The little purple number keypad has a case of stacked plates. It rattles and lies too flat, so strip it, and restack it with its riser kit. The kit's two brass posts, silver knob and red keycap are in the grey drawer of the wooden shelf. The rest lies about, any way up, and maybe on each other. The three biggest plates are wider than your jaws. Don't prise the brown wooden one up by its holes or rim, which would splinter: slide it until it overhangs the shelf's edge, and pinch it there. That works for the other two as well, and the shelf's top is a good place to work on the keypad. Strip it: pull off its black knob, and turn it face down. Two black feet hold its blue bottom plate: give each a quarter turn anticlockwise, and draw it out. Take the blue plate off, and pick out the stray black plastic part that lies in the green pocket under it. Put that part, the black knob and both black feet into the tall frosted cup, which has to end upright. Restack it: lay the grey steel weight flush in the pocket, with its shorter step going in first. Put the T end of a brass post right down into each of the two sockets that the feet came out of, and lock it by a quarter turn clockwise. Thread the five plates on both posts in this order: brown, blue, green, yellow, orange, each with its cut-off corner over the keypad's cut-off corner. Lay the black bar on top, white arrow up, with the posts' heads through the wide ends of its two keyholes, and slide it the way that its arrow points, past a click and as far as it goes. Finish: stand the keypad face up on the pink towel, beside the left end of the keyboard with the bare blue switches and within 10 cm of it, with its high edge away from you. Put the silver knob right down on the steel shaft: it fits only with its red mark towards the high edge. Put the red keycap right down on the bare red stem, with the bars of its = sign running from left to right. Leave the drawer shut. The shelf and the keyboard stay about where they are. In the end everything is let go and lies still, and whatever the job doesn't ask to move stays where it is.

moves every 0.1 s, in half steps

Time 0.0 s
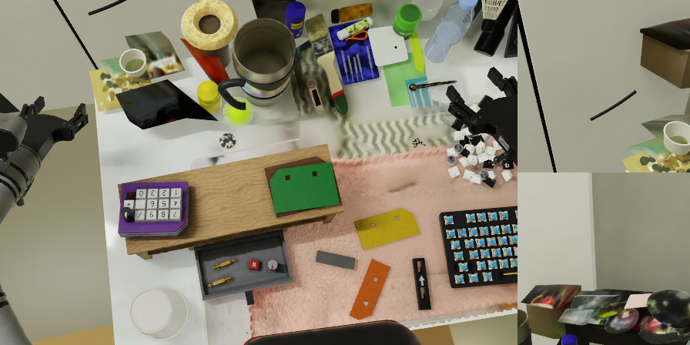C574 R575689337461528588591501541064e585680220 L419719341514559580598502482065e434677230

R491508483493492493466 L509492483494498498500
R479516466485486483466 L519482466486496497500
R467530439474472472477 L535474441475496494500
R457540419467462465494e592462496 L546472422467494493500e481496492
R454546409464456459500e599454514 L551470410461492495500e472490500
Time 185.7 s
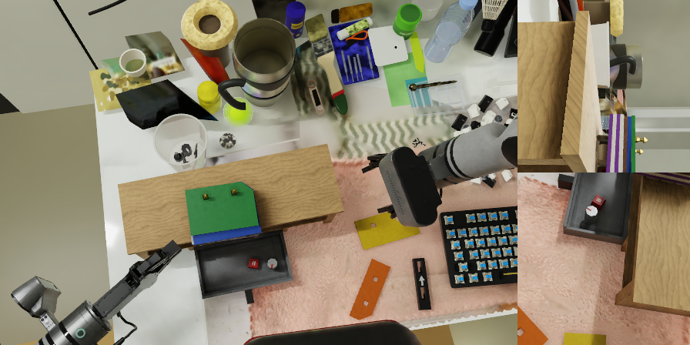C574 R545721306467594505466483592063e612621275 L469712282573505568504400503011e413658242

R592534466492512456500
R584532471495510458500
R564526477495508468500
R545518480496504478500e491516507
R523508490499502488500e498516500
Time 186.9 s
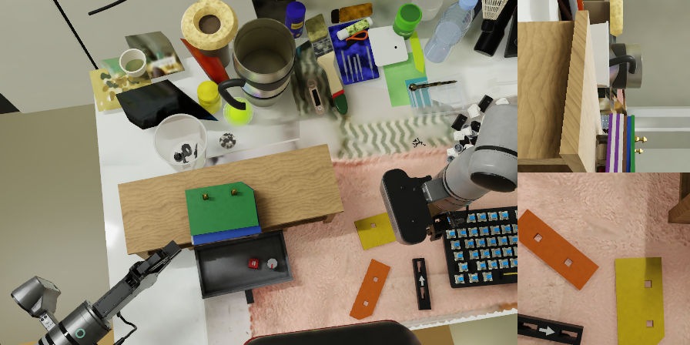C574 R564731297501600501473500596063e605622280 L469712282573505568504400503011e413658242

R459546485
R447556486
R453556486e470564506
R467550491e480560498
R487540491
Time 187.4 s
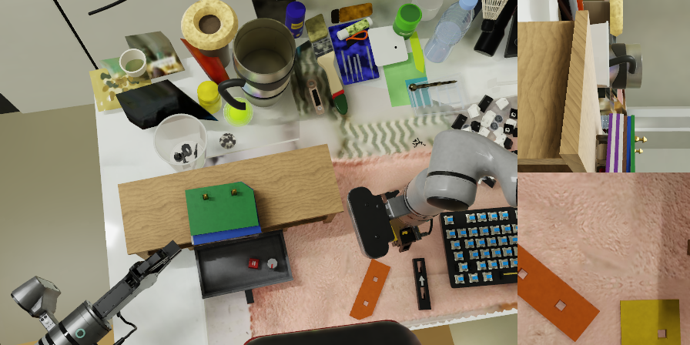C574 R555744295501600501473499596063e599634282 L469712282573505568504400503011e413658242

R496532494
R498518498
R498506500
hold
hold
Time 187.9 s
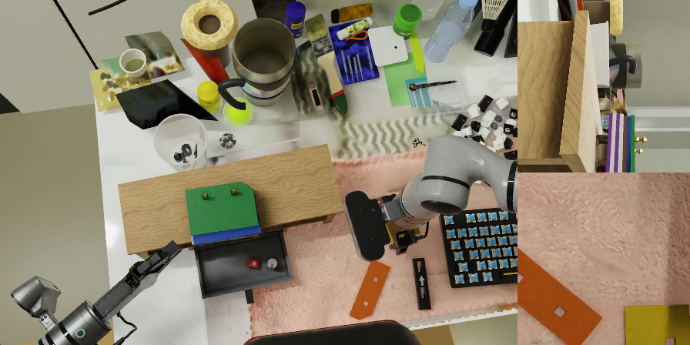C574 R555747295501600501473500596063e598637282 L469712282573505568504400503011e413658242

hold
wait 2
R500500500498500502460
R500500500498500500460
R502500500500502500460
R502500500500500500460
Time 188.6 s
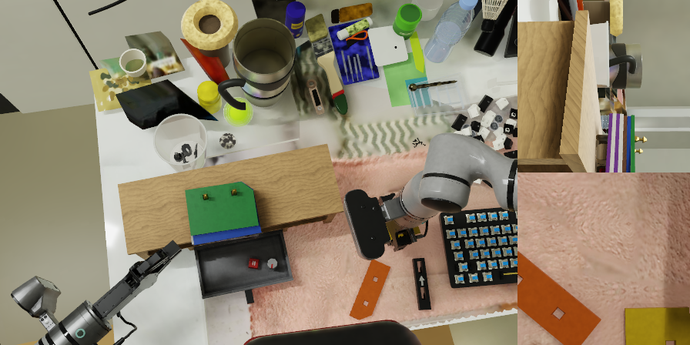C574 R554747295500600500473500596052e598637282 L469712282573505568504400503011e413657243

R502500500500500500460
hold
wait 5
R500482500 L502490496503502512500
R500464500 L505478494504504522500
R504450502 L507468491505510534500
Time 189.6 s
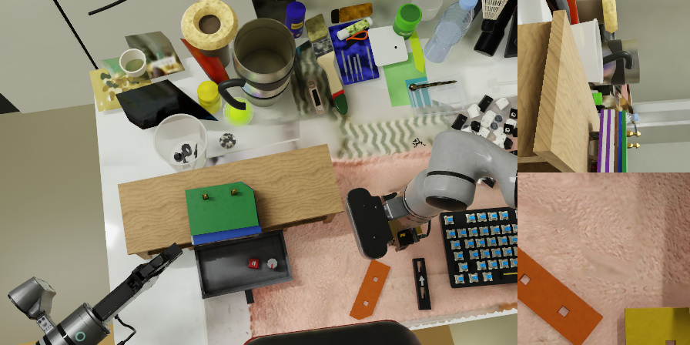C574 R554742294499600500473500596052e599634282 L470709280574512566516401501011e411650247

R510444501 L509462487508514544500
R504426502502502498490 L511460485510520553500
R496412502502504498490 L512462481513526561500
R468406507502504500490e489454511 L514468481513530561500
R450406506502506498490e470460521 L515476483511534561500e527364534
